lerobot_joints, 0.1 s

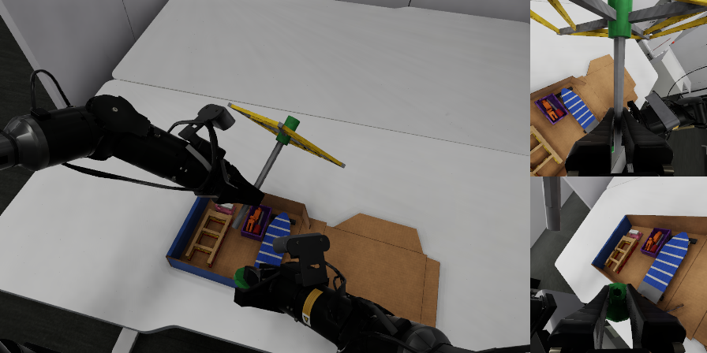R joints 48 96 -30 -22 -26 53, 225 9 114, 39 73 -57, 51 -68 -52, 23. L joints -20 91 -59 -62 50 48, 296 34 224, 15 -78 -61, -61 -56 56, 10. Camera 5 -61 689, 57 15 -81, 25 -97 0
{"right_j1.pos": 47.7, "right_j2.pos": 95.6, "right_j3.pos": -30.1, "right_j4.pos": -22.5, "right_j5.pos": -25.9, "right_j6.pos": 53.3, "right_grip.pos": 23, "left_j1.pos": -20.4, "left_j2.pos": 90.6, "left_j3.pos": -59.5, "left_j4.pos": -62.4, "left_j5.pos": 49.5, "left_j6.pos": 48.3, "left_grip.pos": 10}

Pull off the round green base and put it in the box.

{"right_j1.pos": 50.5, "right_j2.pos": 96.3, "right_j3.pos": -33.5, "right_j4.pos": -13.5, "right_j5.pos": -19.6, "right_j6.pos": 39.4, "right_grip.pos": 9, "left_j1.pos": -17.9, "left_j2.pos": 85.2, "left_j3.pos": -57.6, "left_j4.pos": -53.7, "left_j5.pos": 49.7, "left_j6.pos": 34.6, "left_grip.pos": 0}
